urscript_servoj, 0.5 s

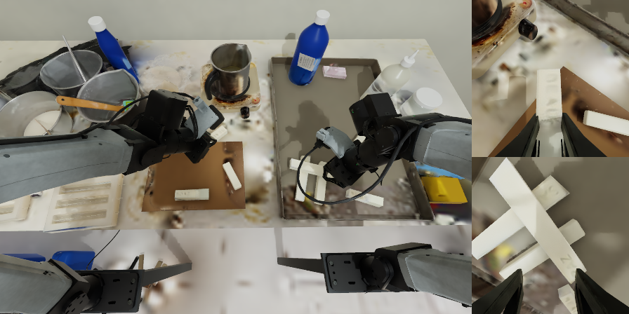R joints 8 82 41 -42 -5 -30, 237 -276 80, 12 9 -99, 59 -81 0, 49. L joints -31 102 51 2 12 15, 342 46 102, 43 -53 -73, -79 -62 -2, 21. Camera 53 -4 599, 42 -3 -91, -6 -100 0
servoj([0.1350, 1.4258, 0.7187, -0.7280, -0.0821, -0.5277]) # right
rq_move(128) # right
servoj([-0.5333, 1.7732, 0.8847, 0.0387, 0.2034, 0.2549]) # left
rq_move(200) # left

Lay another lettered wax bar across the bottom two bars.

servoj([0.0835, 1.2873, 0.6363, -0.7542, 0.0980, 0.5290]) # right
rq_move(126) # right
servoj([-0.8274, 2.0103, 1.2652, -0.2113, 0.3592, 0.4652]) # left
rq_move(255) # left
